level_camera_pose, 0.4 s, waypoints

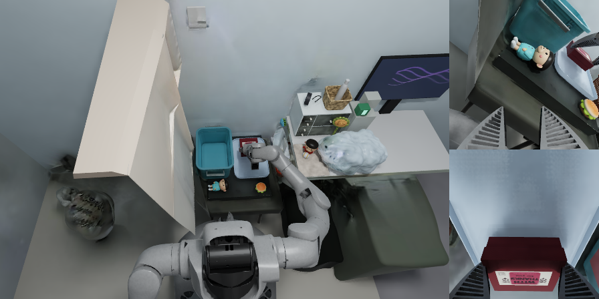R 151 1296 787, -1 82 57, -100 2 -6, 105. L 12 1310 392, 7 58 81, 76 -56 33, 49. Camera 1352, 0 86 52, 100 -1 0
R538824447499582557400502494105 L503828348507558581576444533049

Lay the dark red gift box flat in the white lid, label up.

R538826447499582557400502495094 L503828348507558581576444533050
